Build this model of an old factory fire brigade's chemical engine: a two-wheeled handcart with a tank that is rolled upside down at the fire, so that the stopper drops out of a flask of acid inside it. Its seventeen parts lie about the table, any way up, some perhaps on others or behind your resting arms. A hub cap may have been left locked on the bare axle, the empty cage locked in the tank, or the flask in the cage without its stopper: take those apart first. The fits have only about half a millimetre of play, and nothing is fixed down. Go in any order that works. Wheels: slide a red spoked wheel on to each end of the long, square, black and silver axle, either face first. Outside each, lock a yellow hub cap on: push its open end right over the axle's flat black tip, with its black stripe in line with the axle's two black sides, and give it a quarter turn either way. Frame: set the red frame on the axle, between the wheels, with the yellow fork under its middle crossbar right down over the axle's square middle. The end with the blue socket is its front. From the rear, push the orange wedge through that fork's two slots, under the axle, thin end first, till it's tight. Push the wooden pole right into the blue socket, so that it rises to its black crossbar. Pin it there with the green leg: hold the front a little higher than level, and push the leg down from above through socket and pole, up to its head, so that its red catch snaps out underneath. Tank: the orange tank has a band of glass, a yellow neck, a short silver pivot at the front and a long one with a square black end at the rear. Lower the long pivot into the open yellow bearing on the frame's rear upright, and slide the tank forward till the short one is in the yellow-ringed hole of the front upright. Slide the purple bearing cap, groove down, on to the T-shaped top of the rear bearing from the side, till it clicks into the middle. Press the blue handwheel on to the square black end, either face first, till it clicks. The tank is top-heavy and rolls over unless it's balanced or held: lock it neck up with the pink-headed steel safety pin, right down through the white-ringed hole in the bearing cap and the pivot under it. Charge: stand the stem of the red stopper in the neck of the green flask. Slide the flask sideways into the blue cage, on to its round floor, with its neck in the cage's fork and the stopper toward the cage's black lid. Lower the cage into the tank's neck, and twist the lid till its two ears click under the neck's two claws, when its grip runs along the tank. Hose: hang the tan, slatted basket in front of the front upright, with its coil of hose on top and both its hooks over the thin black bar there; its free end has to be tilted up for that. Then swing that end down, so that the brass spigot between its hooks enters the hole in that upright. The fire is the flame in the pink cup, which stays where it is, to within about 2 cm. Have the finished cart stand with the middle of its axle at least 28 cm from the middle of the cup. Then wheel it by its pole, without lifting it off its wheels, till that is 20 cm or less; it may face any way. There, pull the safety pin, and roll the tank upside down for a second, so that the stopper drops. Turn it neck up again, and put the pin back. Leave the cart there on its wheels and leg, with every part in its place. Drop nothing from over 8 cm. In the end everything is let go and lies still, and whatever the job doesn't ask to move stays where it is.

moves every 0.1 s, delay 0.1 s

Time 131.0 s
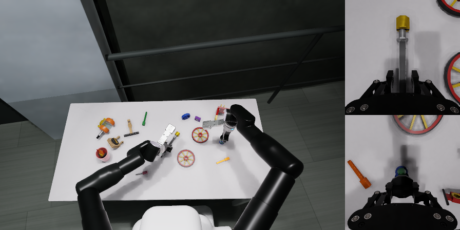C563 R574795369502600502485502401030e600695300 L495810362529585544416500555026e413744288

R499508499
R500509499
R500509499
R500509499
R500506499
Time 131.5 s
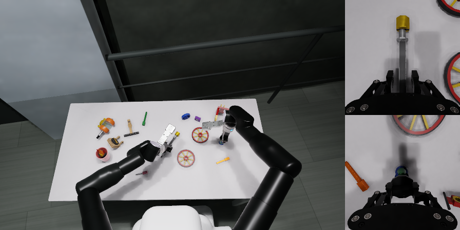C563 R574798369502600502486502401030e599696301 L495810362529585544416500555026e413744288

R500503499
hold
hold
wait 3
R500500500499500500514
R500500500499500500512
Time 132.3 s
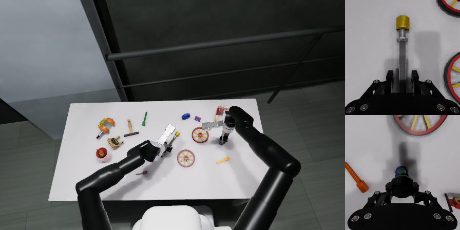C563 R574799369502600501486501401031e599697301 L495810362529585544416500555026e413744288

R500500500500500500509
hold
hold
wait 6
L501504501
L502508502
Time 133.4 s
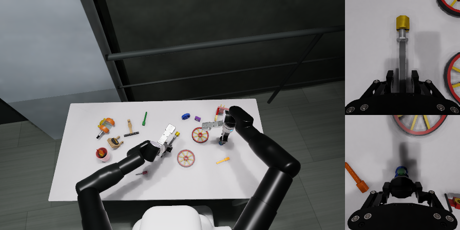C563 R574799369502600501486501401040e599697301 L495810362529585544416500555026e414744288

L503510503
L504510503
L503509502
L503508502
L503508501
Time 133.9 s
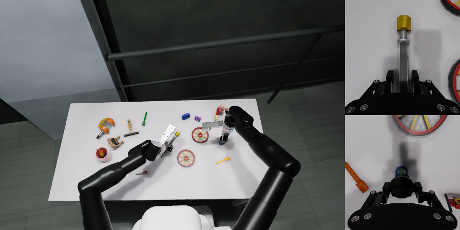C563 R574799369502600501486501401040e599697301 L496814364529585544416500554026e416744289

L503508501
L503507501
L502504500499499500474e502497503
L501502499499499500474e501497503
L500500501501500501485
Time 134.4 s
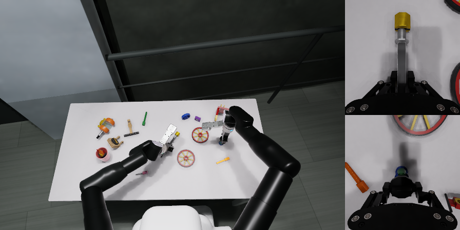C563 R574799369502600501486501401040e599697301 L497816365529586543416501554012e417744290

L500499501501500500489
L501499501500500500489
L501500500500500500489
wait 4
R500494500 L500493500
R500488500 L500487500
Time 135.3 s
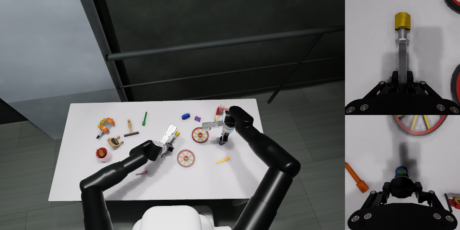C563 R574799368502600501486501401040e599696301 L497816365528585544416500554012e416743290

R497479499501498500500 L500477500501501500490
R494474498502496499500 L500470500502502499490
R486477494505491498500 L500473495507505497490
R479482490508486498500 L499479490511508496490
R474486486509483499500 L499487483513511495490
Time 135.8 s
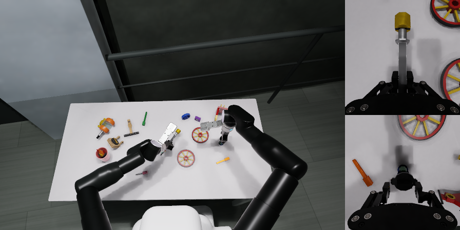C563 R569789366503600507498507400040e603690297 L497803364534580550419497559012e410741288

R474487485510483500500 L499490480514512495490
R474488485510483501500 L498492479513512496490
R474488485510483502500 L499492479513512495490
R474488485510483502500 L498492479513512495490
R475489485510483503500 L497493479513512496490
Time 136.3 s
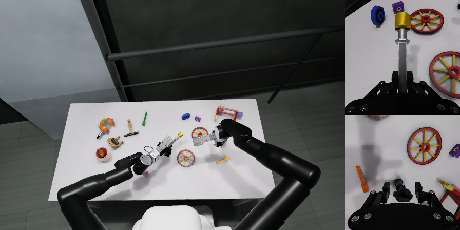C563 R556783359496597526527526407040e610686290 L497796355552560560433485573012e397738277

R474489485510483504500 L498492479513512496490
R475489485510484504500 L498492479513512495490
R476489486510484504500 L497493480513512495490
R476490486510484505500 L497494480513511496490
R476490486510484505500 L497494481513511496490
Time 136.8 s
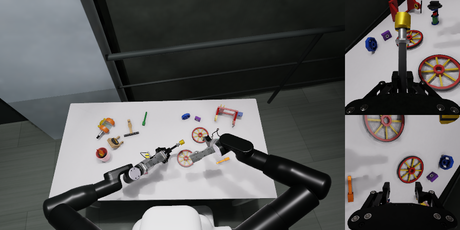C563 R544777352479589540549544425040e616687282 L497790346570538561448468580012e388735267

R477490485509484505500 L498493481512511495490
R477490485509484506500e513511483 L496497486509508497490
R477490486510485506500e512513483 L497500490506506498490
R477492485509485507500 L498501494503503499490
R476492485509484507500 L498503498
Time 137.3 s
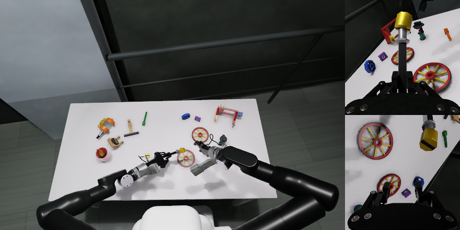C563 R532772345458578546562562452040e622690274 L497786340580524555458458580012e385733263

R479493486509485507500 L499502499
R481494486507487506500
R488497490505492504500
R488498493504493503500
R488500494503493503500
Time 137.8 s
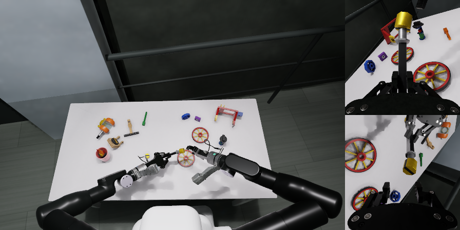C563 R523768340441567545563573473040e624693270 L497786340580525555457458580012e385733262

R489500495503494502500
R492501496503495501500
R493501496502496501500e501506501
R493503498501497501500e500505503
R494504500
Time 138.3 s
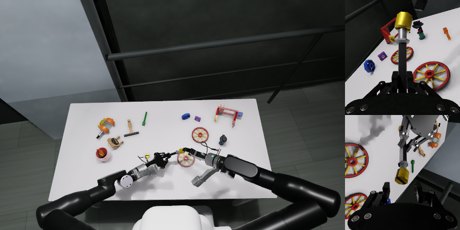C563 R519768338436563543563576481040e624694271 L497787340580525555457458580012e385733262

R493504501501498501500
R494503501
R497503500
hold
hold
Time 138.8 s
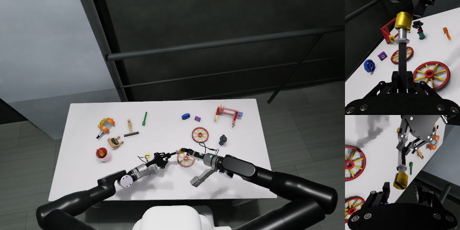C563 R517769339435563543562576483040e623695273 L497787340580525555457458580012e385733262

hold
R498502501502503503500
R498504501504507507500
R497508496504507508500
R497510495504508508500
R495509498502505505500
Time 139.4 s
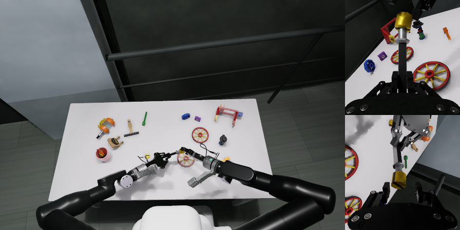C563 R516770341434551555551584483040e623697274 L497787340580525555457458580012e385733262

R493509498
R494506502
R496504504
R495504504
R495504504
